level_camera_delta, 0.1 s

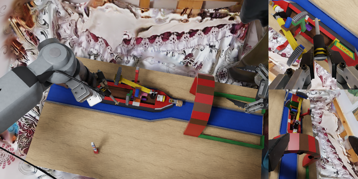R 281 820 380, -72 50 48, 28 -43 86, 91. L -100 954 421, 29 93 21, -84 35 -41, 19. Camera 1290, 0 92 40, 100 0 0

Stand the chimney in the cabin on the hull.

R500500500500500500501 L487490528510512509481
